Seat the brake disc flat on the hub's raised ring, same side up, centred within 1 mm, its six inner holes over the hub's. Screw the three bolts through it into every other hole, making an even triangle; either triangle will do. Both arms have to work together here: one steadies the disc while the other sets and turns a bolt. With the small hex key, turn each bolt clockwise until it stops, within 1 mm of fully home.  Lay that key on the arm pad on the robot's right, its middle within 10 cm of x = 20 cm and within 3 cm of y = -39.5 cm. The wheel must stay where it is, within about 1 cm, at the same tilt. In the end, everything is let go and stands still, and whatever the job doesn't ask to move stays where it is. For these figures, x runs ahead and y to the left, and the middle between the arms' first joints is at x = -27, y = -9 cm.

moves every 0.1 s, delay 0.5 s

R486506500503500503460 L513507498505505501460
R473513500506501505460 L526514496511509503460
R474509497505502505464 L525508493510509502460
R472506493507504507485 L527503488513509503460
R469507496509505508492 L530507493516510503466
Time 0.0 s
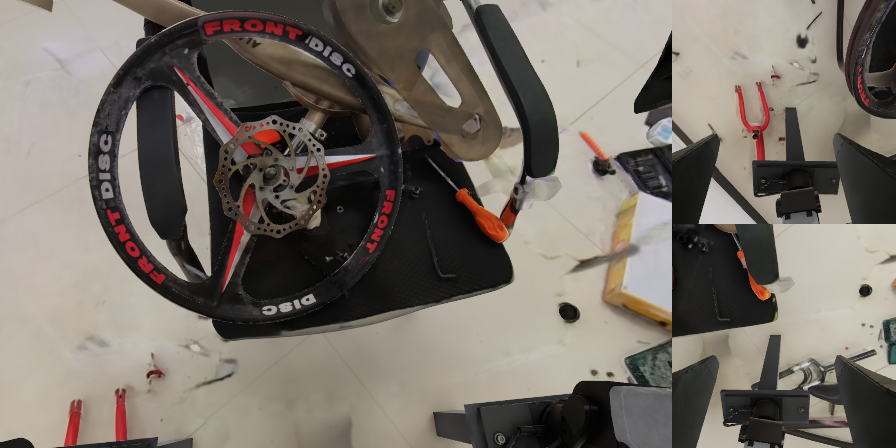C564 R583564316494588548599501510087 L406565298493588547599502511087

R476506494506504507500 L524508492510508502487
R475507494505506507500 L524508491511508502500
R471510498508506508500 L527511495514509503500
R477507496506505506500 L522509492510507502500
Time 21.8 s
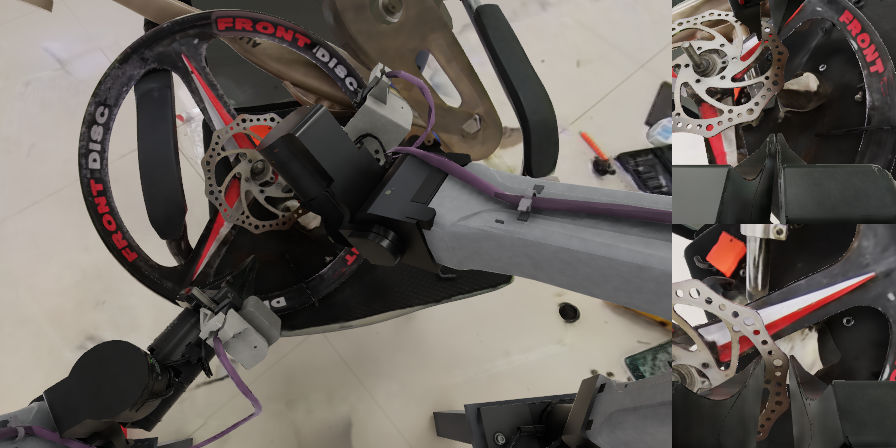C564 R499614322489562577589541479018 L481615296556508582567555450001

R497495504
R498495503
R499496502
R499496501
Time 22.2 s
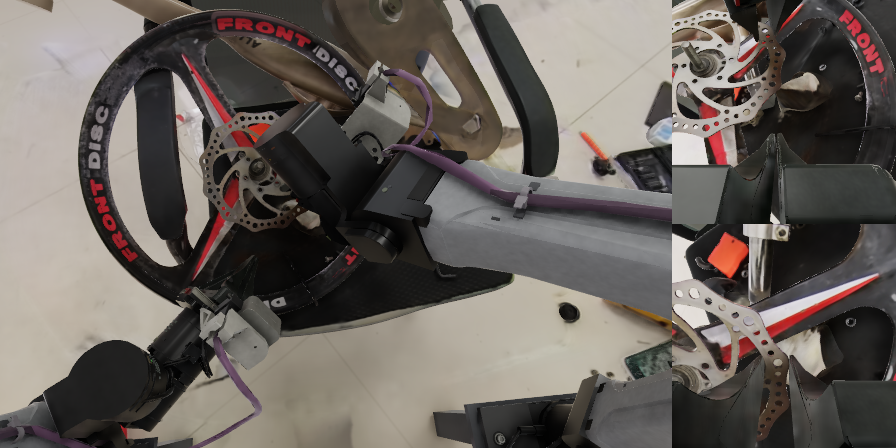C564 R498614323490562578588542478018 L481615296556508582567555450001

R499496501
R499497501
R500497501
R500497501
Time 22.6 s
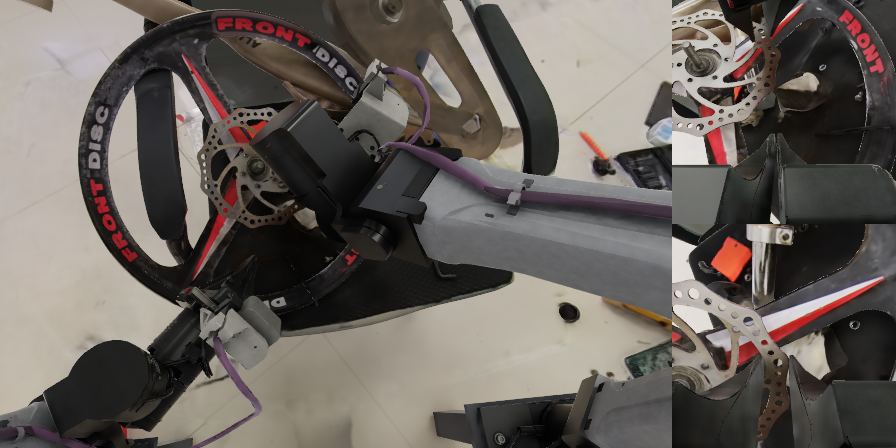C564 R497613324490562578588542478018 L481615296556508582567555450001

R500497500
R500497500
R500497501
R500497501
R500497500
R500497500
R500498501
R500498501
R500498500
R499498500500500500490
R499498500499500499490
R499497499
R499500498498499498490
R499503497497499498490
R499504497498499498490
R499505498
R499507497498498498490
R499507497498498498490
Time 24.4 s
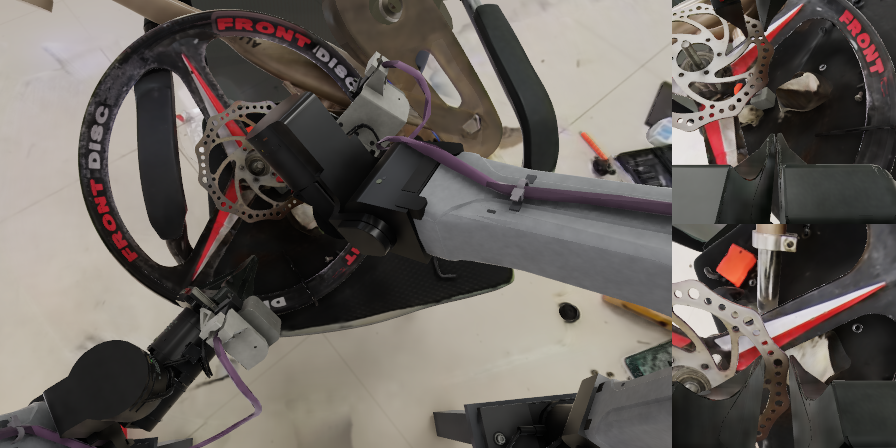C564 R497611324491561579588542477018 L481615296556508582567555450001

R499507497498498498490
R499506497498498499490
R499504497
R499503497
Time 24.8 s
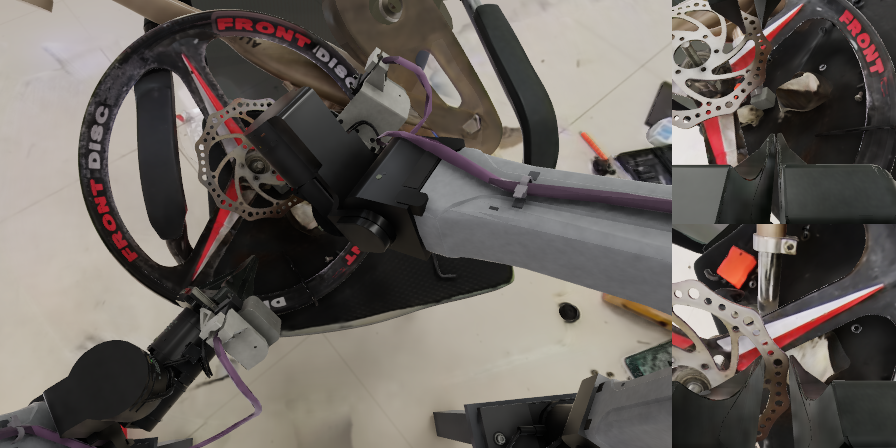C564 R497610325492561579588542477018 L481615296556508582567555450001

R499502498
R500502498
R500502499
hold
hold
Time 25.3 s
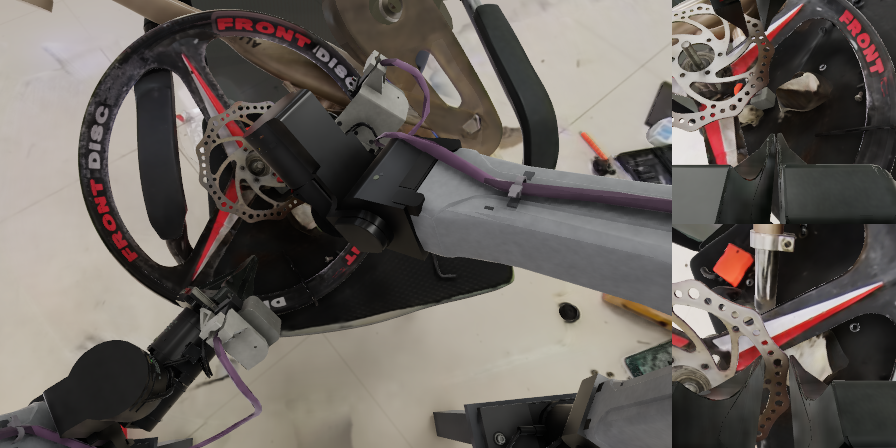C564 R497611324492562578588541477018 L481615296556508582567555450001

hold
R500502499
R499504499499500499490
R500504499
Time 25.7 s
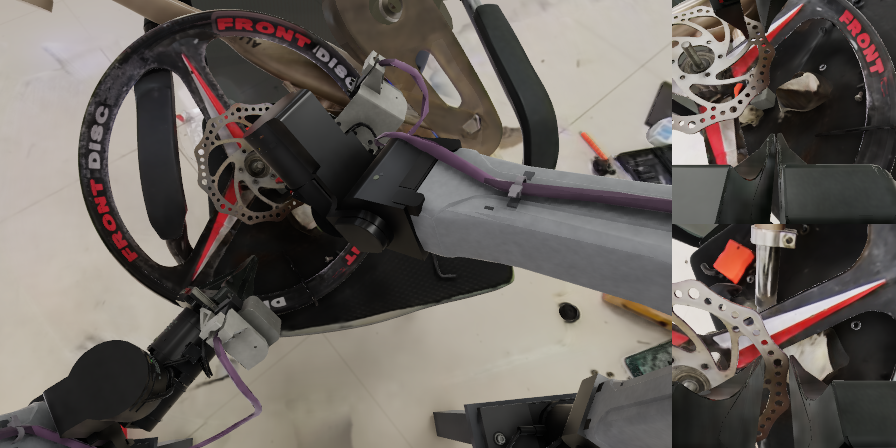C564 R497612324491562578588541477018 L481615296556508582567555450001

R499503499
hold
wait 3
R498500499
hold
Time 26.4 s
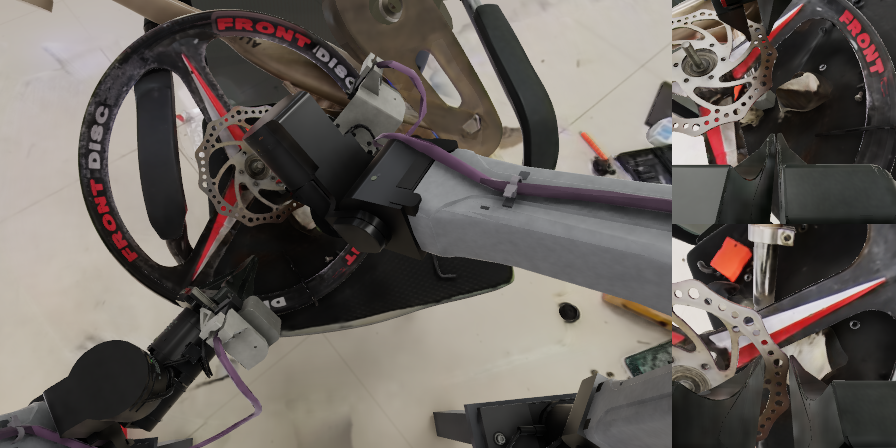C564 R497613324491563577589540477018 L481615296556508582567555450001

hold
hold
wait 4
R501501501
R501501503
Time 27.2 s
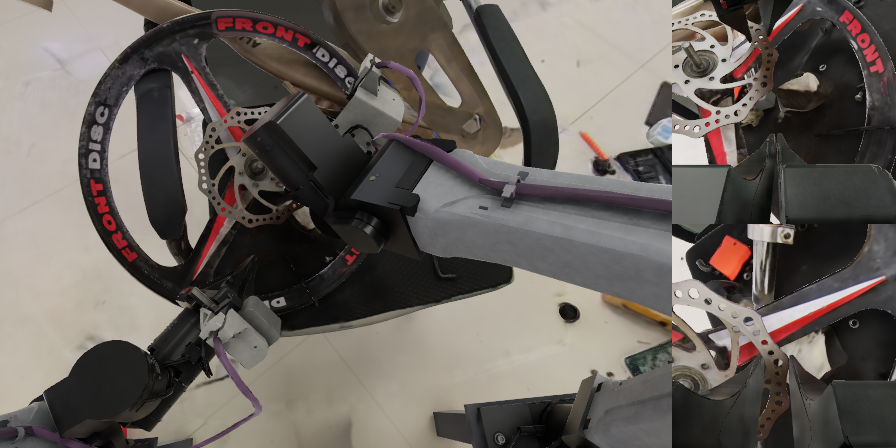C564 R497613324491563577589540477018 L481615296556508582567555450001

R502501503
R502501503
R502501502
R501501503
R501501502
R501501502
hold
hold
hold
R500500500500500500514
R500500500500500500510
R500500500500500500508
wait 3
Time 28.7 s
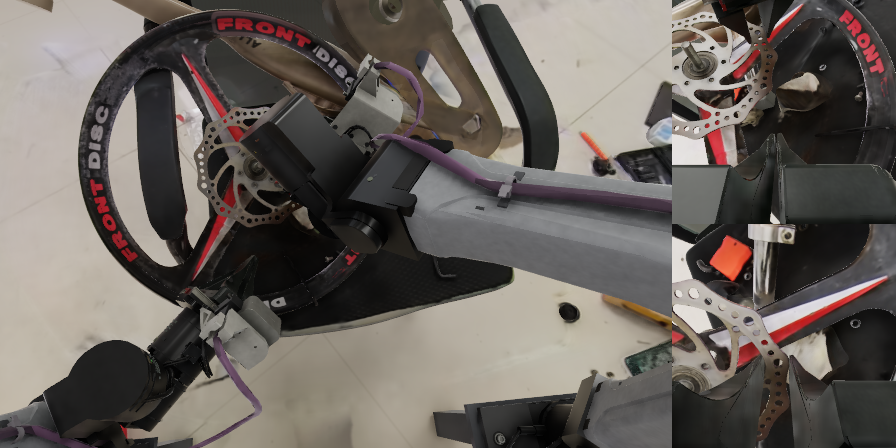C564 R497613324492563577589540477019 L481615296556508582567555450001

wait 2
R501494500501500501500 L499501497497502506540
R500488500502500503500 L499503494494503512540
R500484499502500504500 L500493492495505512526
R501480499503500505500 L504486494497506510506
R501476499503500505500 L505489492496507511500
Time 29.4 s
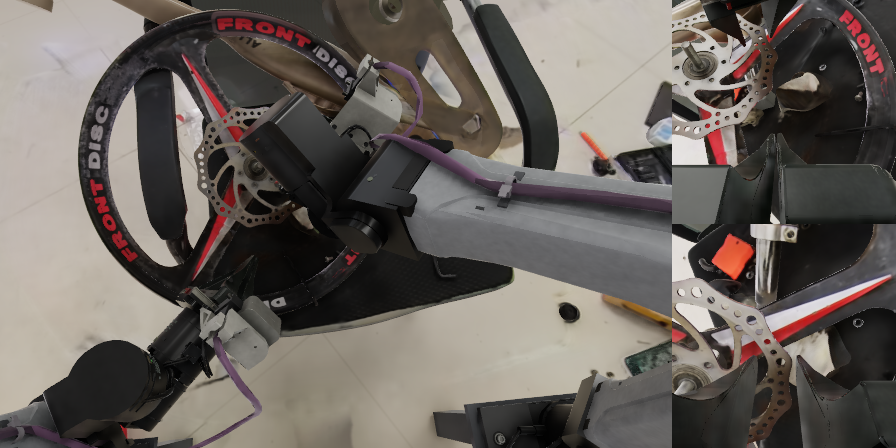C564 R496613324491563577589541477028 L481615296556508582567555450001

R501475499504500506500 L505491492496507513500
R501476499503500505500 L506491492495507513500
R501476499503500506500 L507491491495507513500
R500474499504500506500 L507492491495508513500
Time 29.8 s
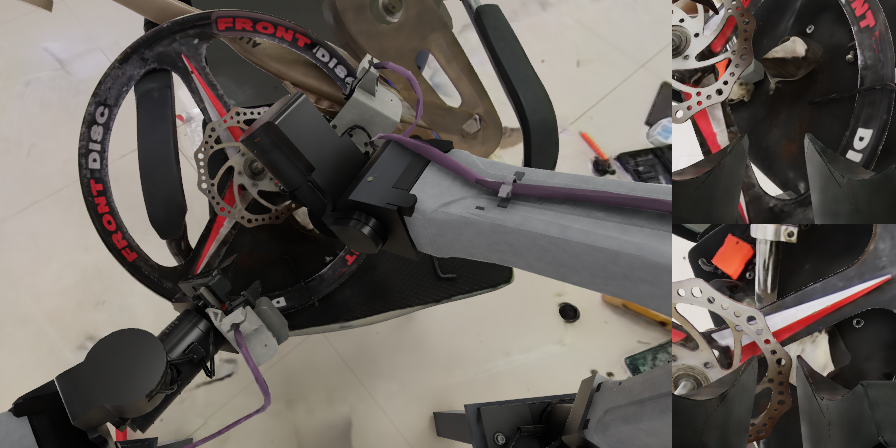C564 R496612324490563577588541478028 L478620294554528579554561442046

R500475499504500506500 L507493491495508513500
R500477499503500506500 L506494491494507513500
R500478499503500506500 L507495490494507513500
R500481499503500505500 L506498490493507514500
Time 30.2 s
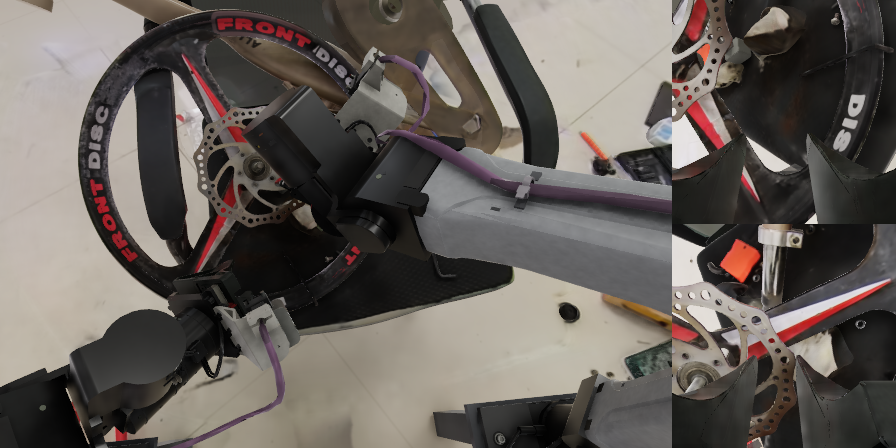C564 R496609324489561578588543478028 L477621291549547573538564433046

R500484499502500504500 L504500490493507515500
R500487499502500504500 L504500491493507515500
R500487499502500504500 L504500491493507515500
R500487499502500504500 L504500491493506515500
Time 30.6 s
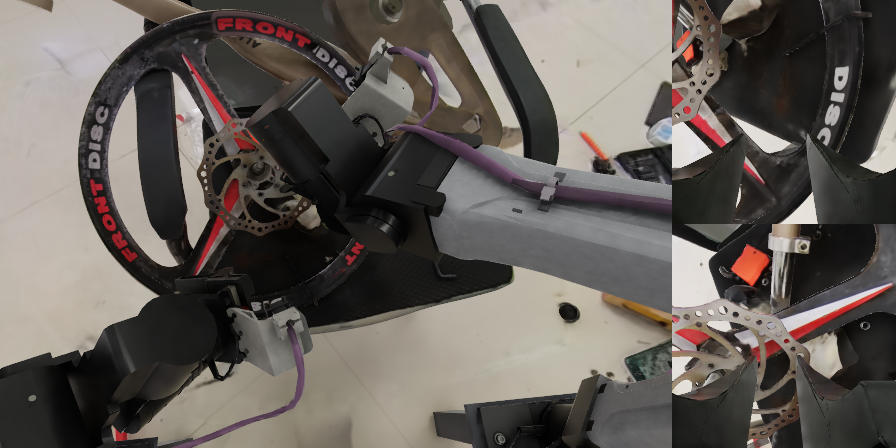C564 R496606324488560579586546479028 L476621288543562566523563426046

R500487499502500503500 L503500491493506516500
R500490499 L503501491493506516500
R500495499 L502501491493506516500
L500506496494505513500
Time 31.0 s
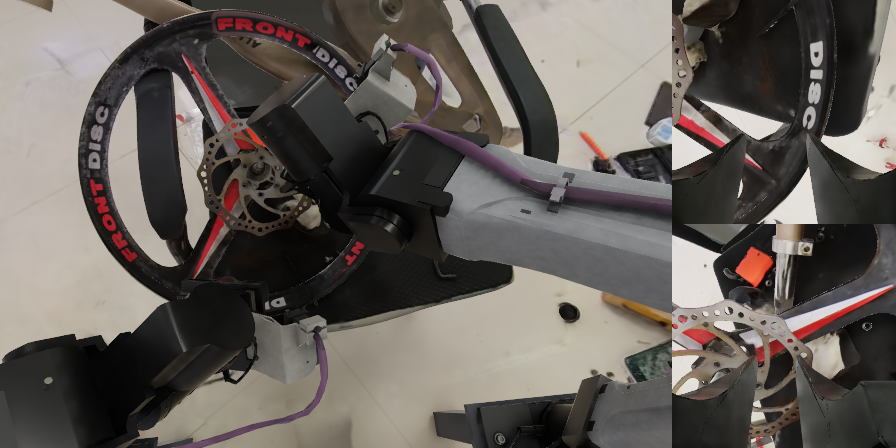C564 R496605324487559580586547479028 L475623285532576556506558418046

L499509501496503510500
L497510502497503509500
L497509502498502506500
L497507504499501503500
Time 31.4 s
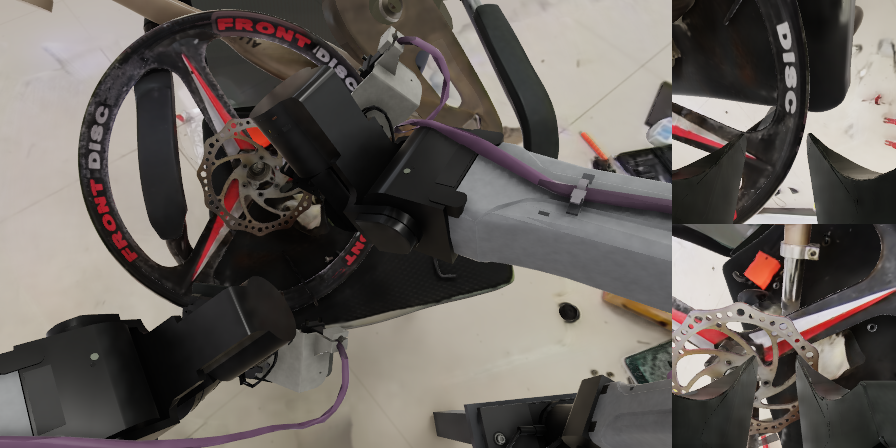C564 R496601324486557581585549480028 L474625281518587546490548413046

L497506505
L497508505
L496510503
L494512501
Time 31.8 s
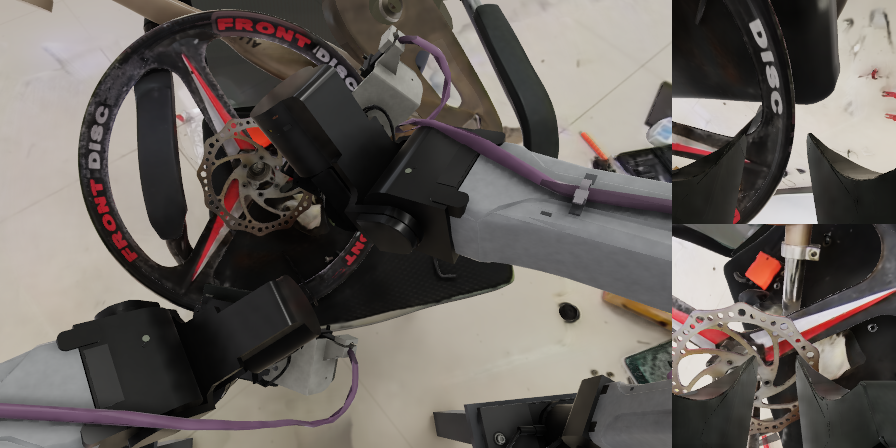C564 R496601324486557581585549480028 L474628281510590541483543411046

L493512498498501502500
L492511495497501503500
L493510494497501503500
L493509495497501502500
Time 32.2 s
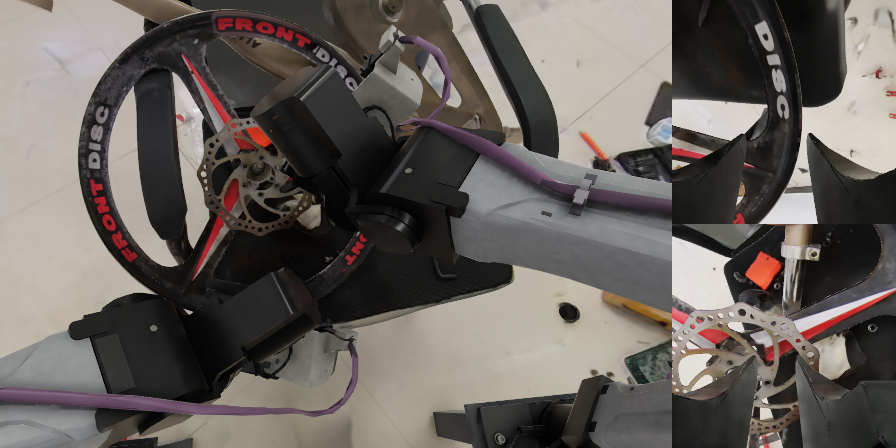C564 R496601324486557581585549480028 L474629284511590543484544412046

L493509495497501502500
L493509494497500502500
L496507495
L498504497
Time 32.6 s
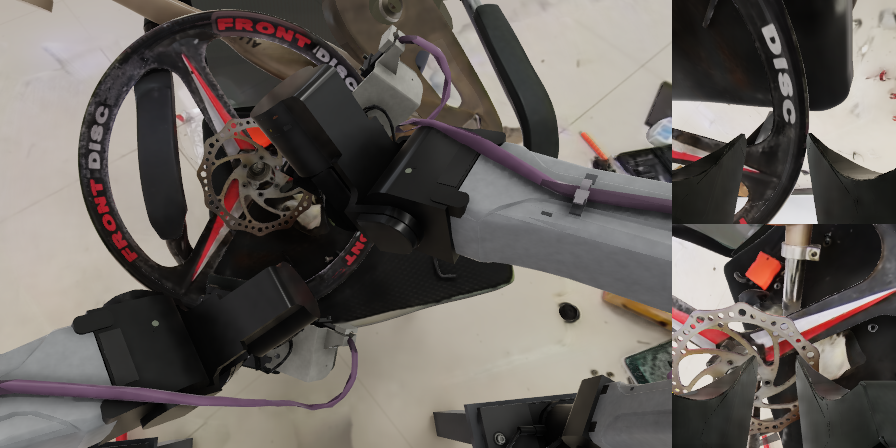C564 R496601324486557581585549480028 L474629285512589543483545412046

L499503498
L499502499
hold
hold
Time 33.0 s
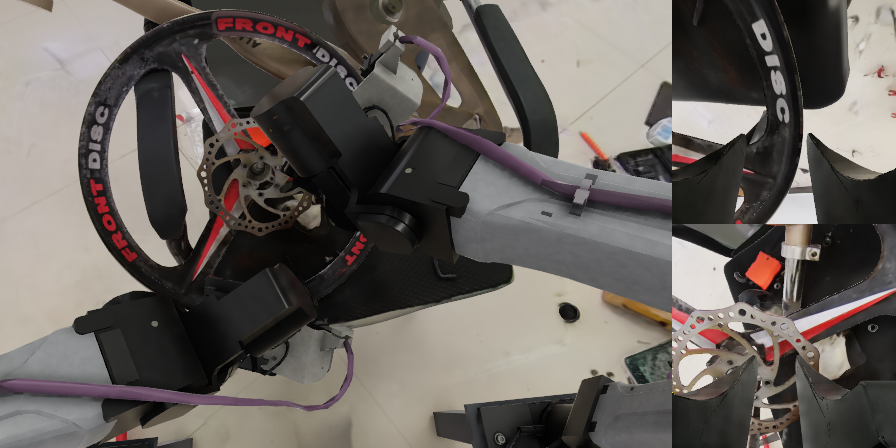C564 R496601324486557581585549480028 L473631284511590542482543411046

hold
hold
L499504502
L497508504
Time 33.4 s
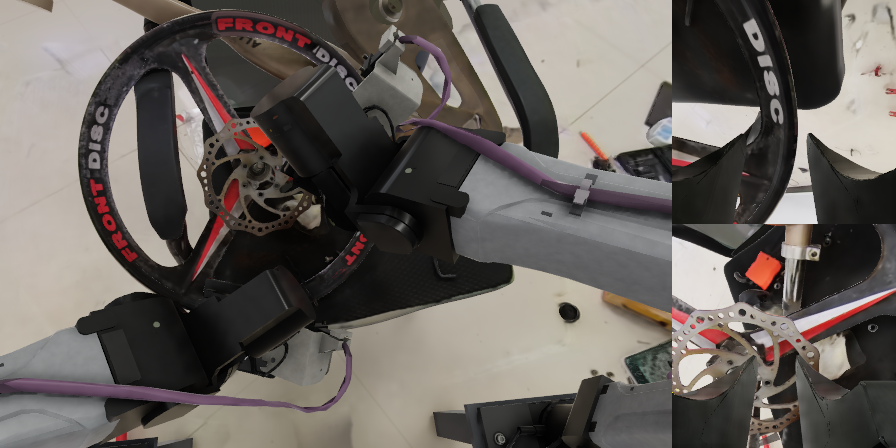C564 R496601324486557581585549480028 L473632284510591541482542411046

L496507504500499501500
L497507503
L499506504
L499506504500500500500
L499507504
L499507504500500499500
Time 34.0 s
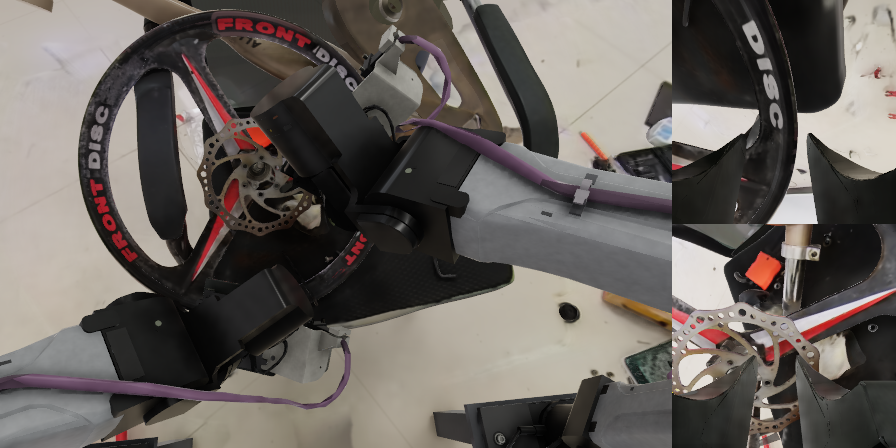C564 R496601324486557581585549480028 L472634284510591541483542411046

L499507503
L499504501
L500502501
hold
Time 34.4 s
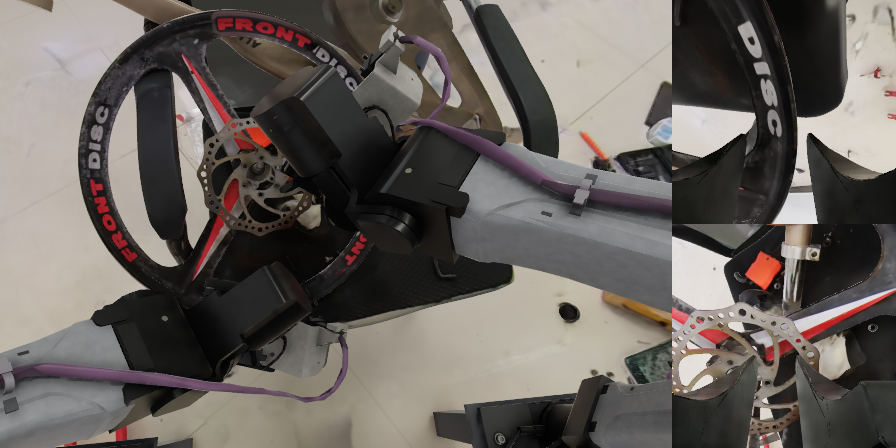C564 R496601324486557581585549480028 L472636286510591541484542411046

hold
L500500501501501500460
L500500501501501500460
L500500500500500501471
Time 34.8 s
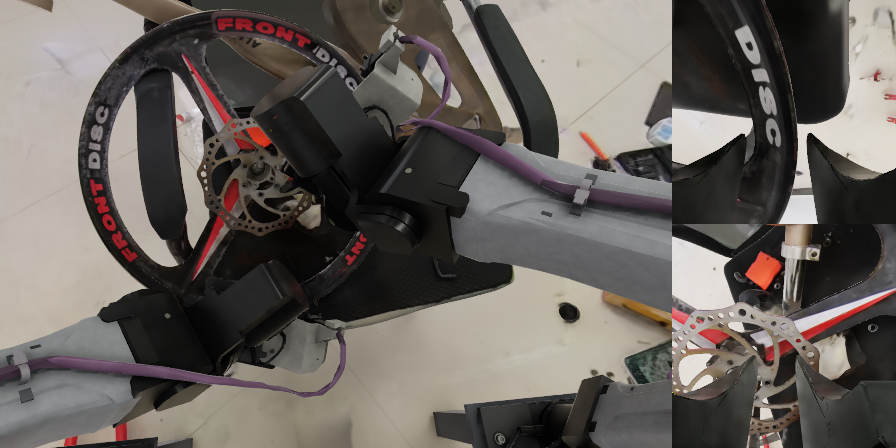C564 R496601324486557581585549480028 L471638286510591541485542411046

L500499500500500501471
L500499501501500500471
hold
hold
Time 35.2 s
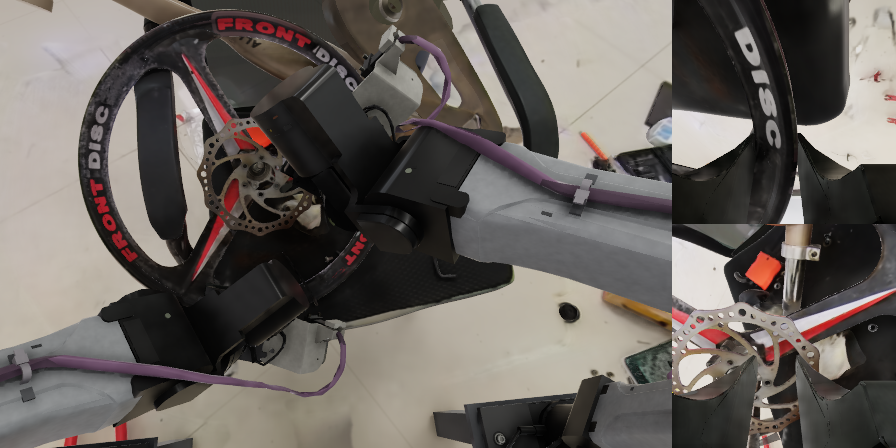C564 R496601324486557581585549480028 L471638286510591541485542411030

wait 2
L503500500
L506500499501499500490
L508500499502498499490
L508500499
L510500499502497498490
L513500499502496497490
L515500499502496497490
L517500499502495496490
L519500498501495495490
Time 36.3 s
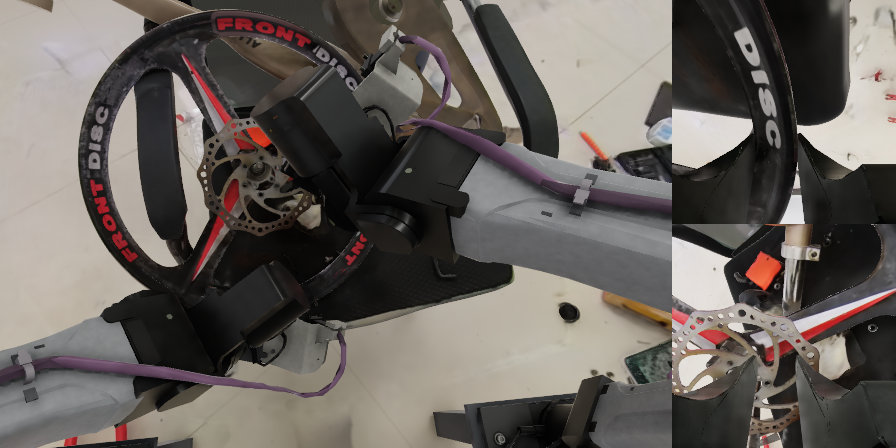C564 R496601324486557581585549480028 L471638286509590542485543411030

L519500498501495494490
L521500498501495493490
L522501497501495493490
L522500497500495493490
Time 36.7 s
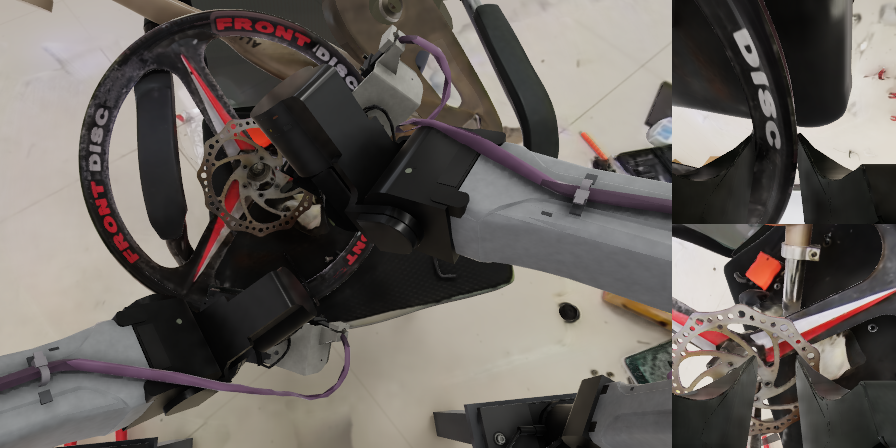C564 R496601324486557581585549480028 L472638286507589544485545412030

L523500497500495492490
L524500497500495492490
L524500497500495492490
L525500496500494491490
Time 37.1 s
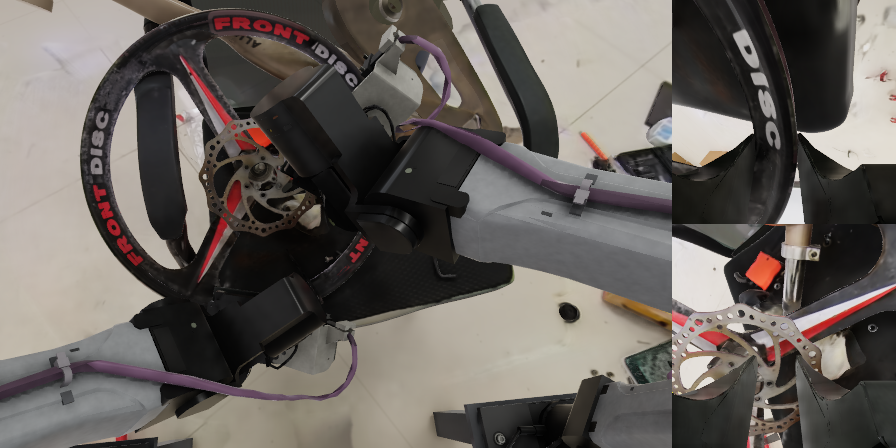C564 R496601324486557581585549480028 L474639287506588547488547413030

L525500496500495491490
L525500496500495491490
L522500496499496492490
L520499496499496492490
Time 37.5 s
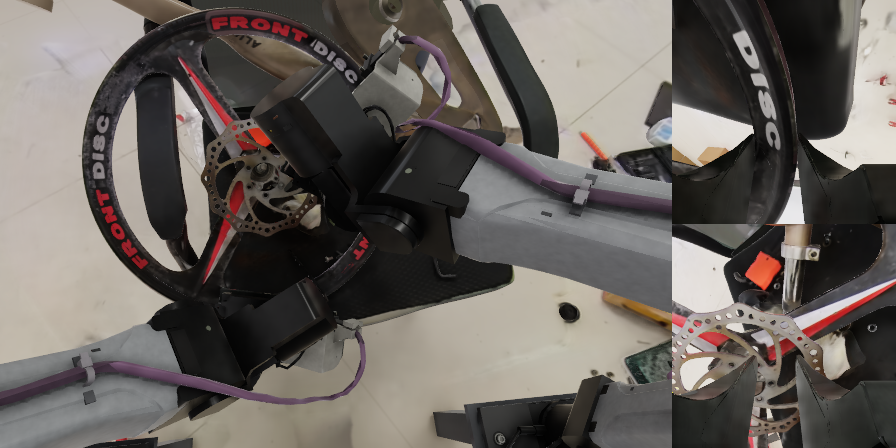C564 R496601324486557581585549480028 L476639287505587548490549413030

L518499496499497492490
L517499496499497493490
L517499496499497493490
L517499496499497493490
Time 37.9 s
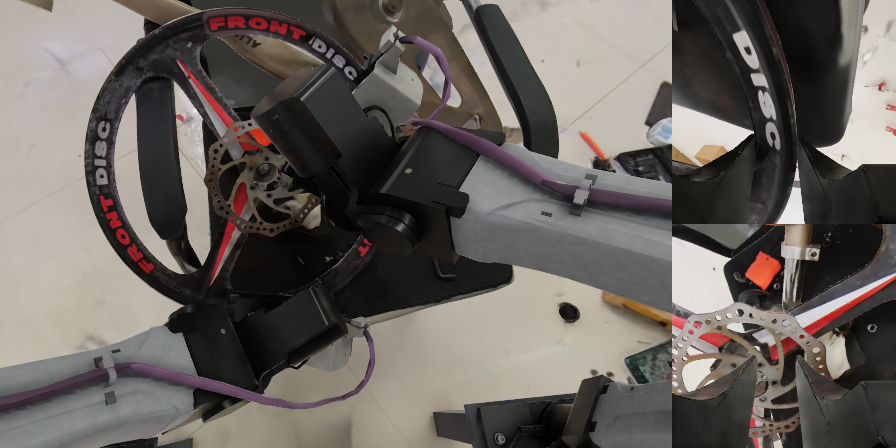C564 R496601324486557581585549480028 L478640287505586550493550414030

L517499496499497493490
L517499496498497493490
L520499496499496492490
L522498495499495492490
L522498495499496492490
L523498495499495492490
L524498495499495492490
L523497495499495492490
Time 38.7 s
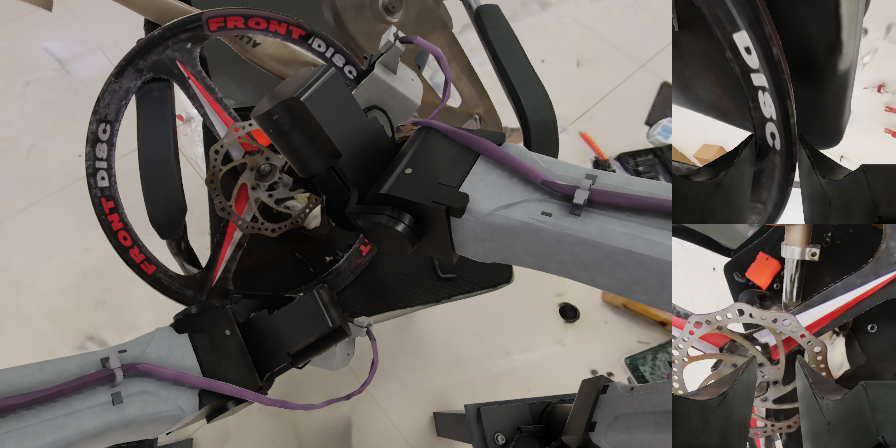C564 R496601324486557581585549480028 L478640287505586550494550414030

L523497495499495492490
L524497495499495492490
L524496495500495492490
L521496496500496493490
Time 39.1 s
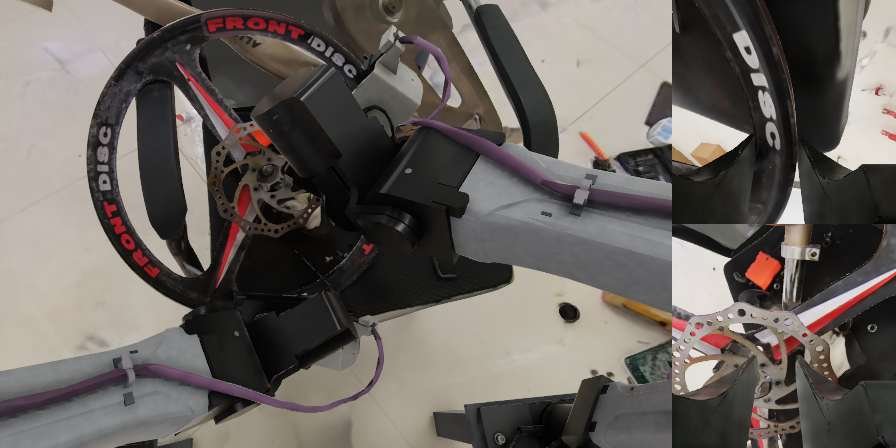C564 R496601324486557581585549480028 L480640286504586551496551414030

L519496497500497493490
L519496497500498493490
L519496497500498493490
L519496497500498493490
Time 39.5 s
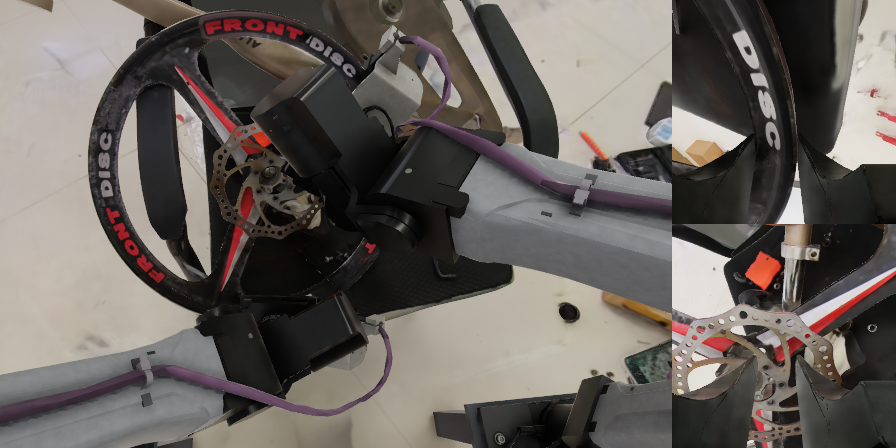C564 R496601324486557581585549480028 L482640286503586551499551414030

L519496497500498493490
L519496497500498493490
L519496497500498493490
R503502497504496497505 L519496497500498493490
R506504494508492494505 L519496497500498493490
R511507493511489490500 L519496497500498493490
R513507492512488487500 L519496497500498493490
R513508491512487484500 L519496497500498493490
R513509491512487483500 L519496497500498493490
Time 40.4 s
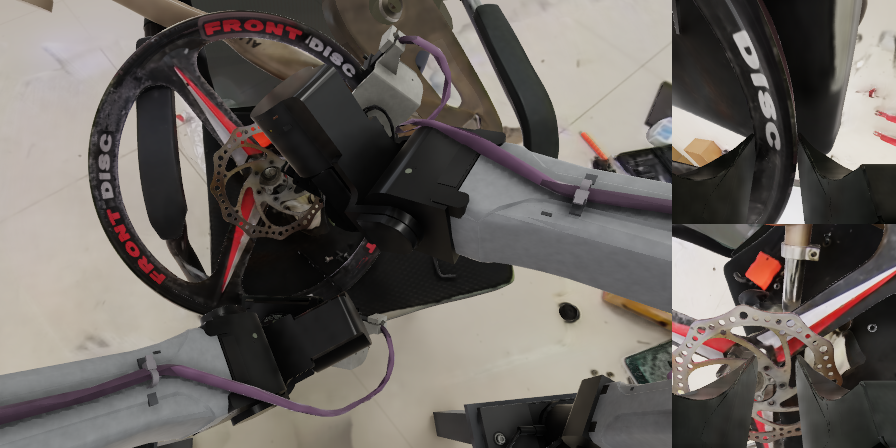C564 R496601324485556581584551481029 L482640286503586551499551414030

R510511495509489485500 L519496497500498493490
R508513499507492487500 L519496497500498493490
R505512502505494489500 L519496497500498493490
R504511502503495491500 L519496497500498493490
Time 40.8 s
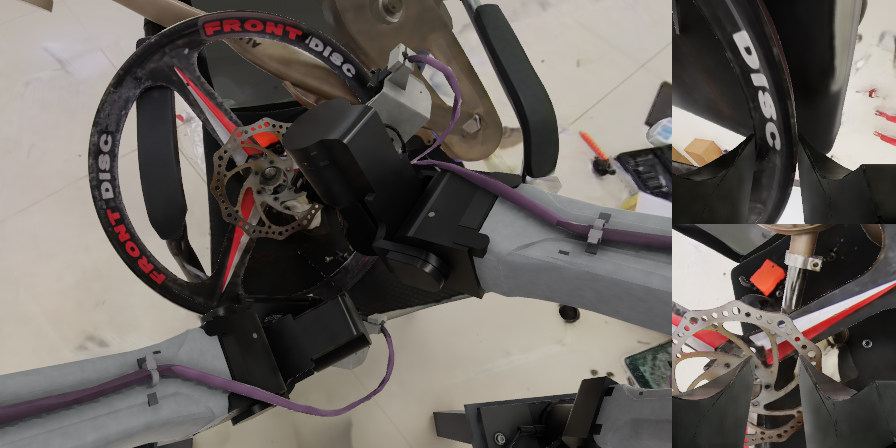C564 R500603322479546587588548496032 L482640286503586551499551414030

R500511502501496493500 L519496497500498493490
R498512503500497495500 L519496497500498493490
R496514504499498496500 L519496497500498493490
R497518504498498496500 L519496497500498493490
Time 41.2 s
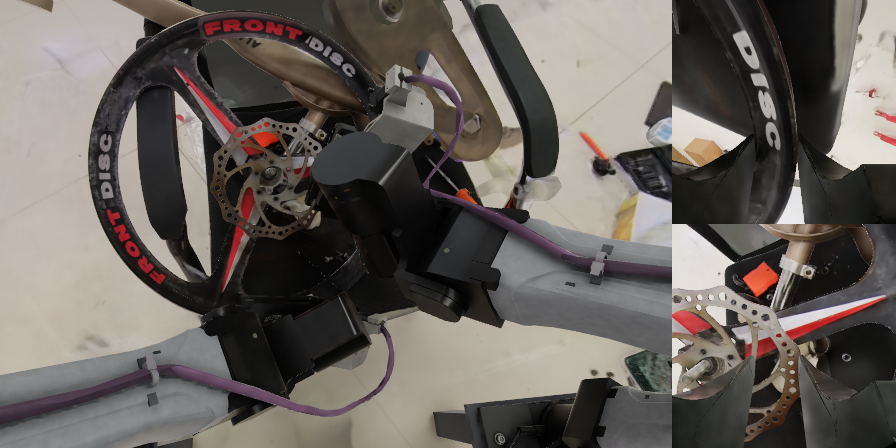C564 R502605321476539589592539508032 L482640286503586551499551414030

R498517503497498496500 L519496497500498493490
R499514502498498496500 L519496497500498493490
R499513502498498497500 L519496497500498493490
R499513502497498497500 L519496497500498493490
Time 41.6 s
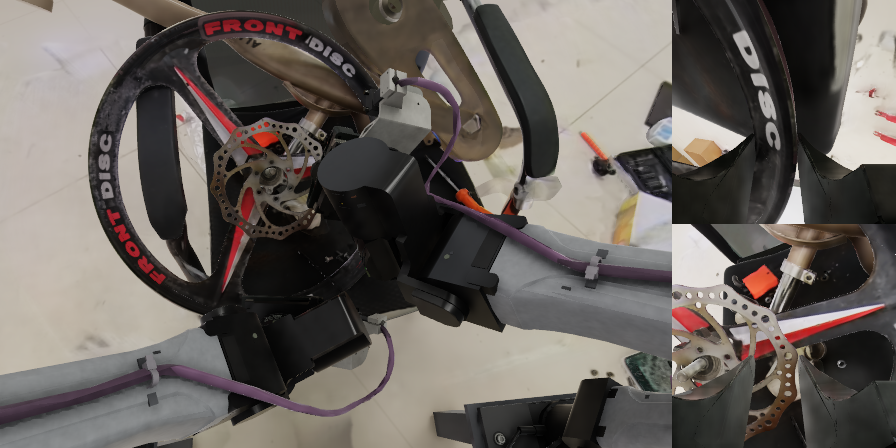C564 R502605322475537590592537511032 L482640286503586551499551414030

R499514502497498496500 L519496497500498493490
R499511501498498497500 L519496497500498493490
R499506500 L519496497500498493490
L519496497500498493490
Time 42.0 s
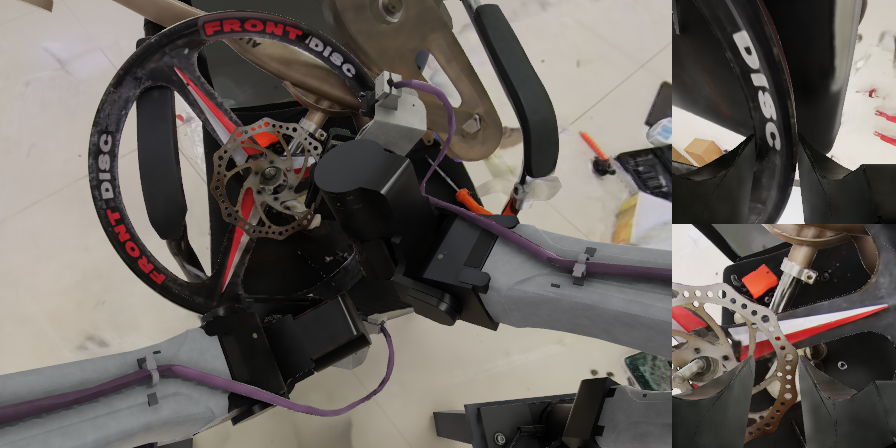C564 R501606322475537590593536511032 L482640286503586551499551414030

L519496497500498493490
L519496497500498493490
R500503502 L519496497500498493490
R500505504500501500500 L519496497500498493490
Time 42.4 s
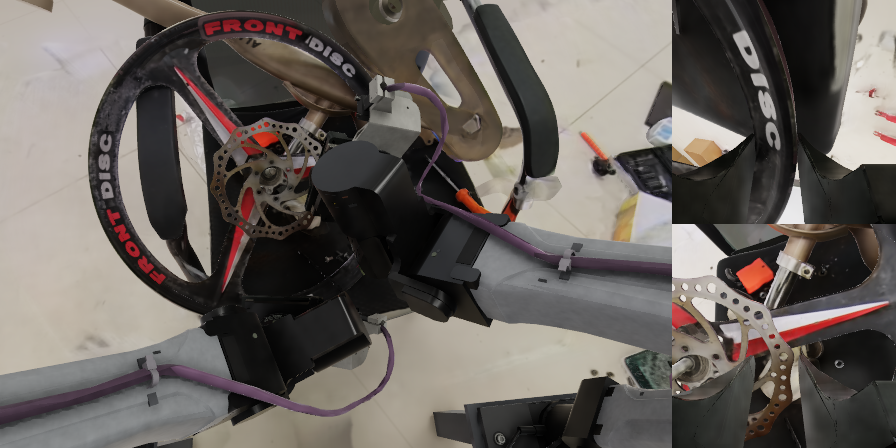C564 R501609322474539588593534512032 L482640286503586551499551414030

R500504504 L519496497500498493490
R500503504 L519496497500498493490
R498502505 L519496497500498493490
R498501504 L519496497500498493490
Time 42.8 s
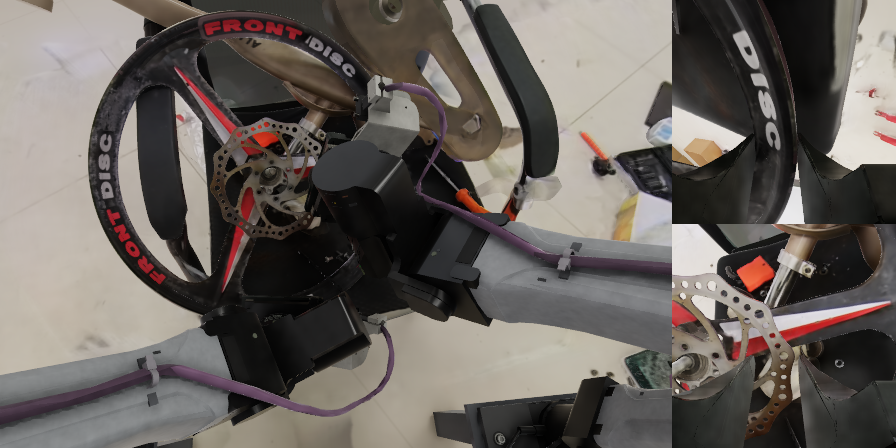C564 R501610323474539588593533513032 L482640286503586551499551414030

R498500502 L519496497500498493490
R498497501 L519496497500498493490
R498496501 L519496497500498493490
R498496501 L519496497500498493490
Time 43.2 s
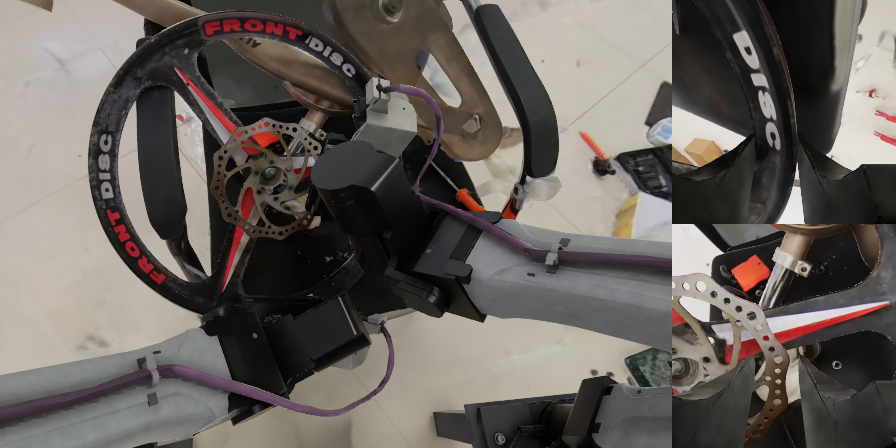C564 R501611324475540588594533512032 L482640286503586551499551414030

R498496501 L519496497500498493490
R498496501 L519496497500498493490
R499497501 L519496497500498493490
R499497501 L519496497500498493490
R499498501 L519496497500498493490
R499498500 L519496497500498493490
R499498500 L519496497500498493490
